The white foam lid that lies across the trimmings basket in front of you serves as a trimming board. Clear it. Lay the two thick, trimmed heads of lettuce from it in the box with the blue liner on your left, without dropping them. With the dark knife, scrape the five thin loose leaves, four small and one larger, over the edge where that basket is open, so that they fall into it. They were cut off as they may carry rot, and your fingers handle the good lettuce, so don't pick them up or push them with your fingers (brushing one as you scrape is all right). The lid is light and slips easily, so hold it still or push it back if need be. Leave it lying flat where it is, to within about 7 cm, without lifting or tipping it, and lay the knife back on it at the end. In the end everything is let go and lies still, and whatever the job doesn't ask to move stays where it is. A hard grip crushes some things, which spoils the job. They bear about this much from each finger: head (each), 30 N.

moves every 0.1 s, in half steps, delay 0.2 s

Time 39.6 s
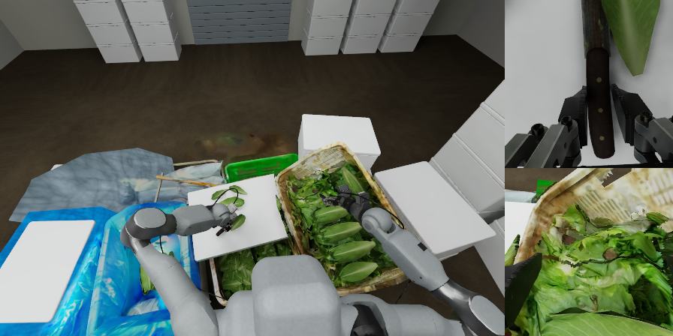C552 R585741402473557578594498534101e654701264 L455807382496598520559518422021e407670322

L500498482501534506490
L503502470499526506490
L518504444502520504490e524468503
L527504420502514502490e524466503
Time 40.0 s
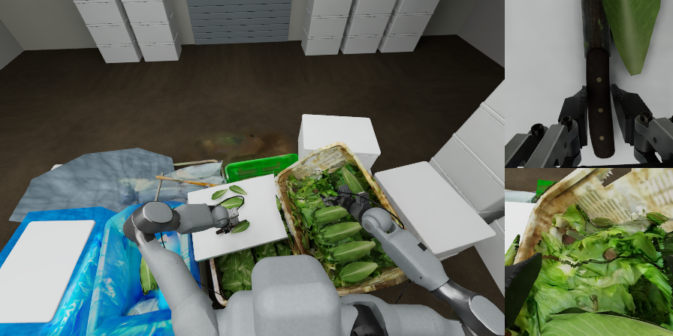C552 R585741402473557578594498534101e654701264 L457807379499598522538521410021e413663324

L527506400498508502490
L527506400
L529506401
L533506401e523488511
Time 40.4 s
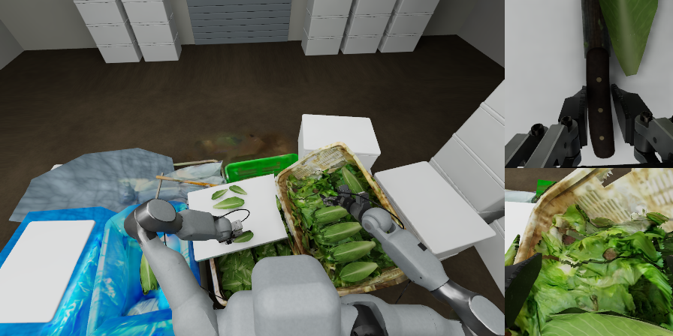C552 R585741402473557578594498534101e654701264 L462808363499597523532522408021e416659324

L529504419e538482518
L515502439
L503502472
L501502488e510498505
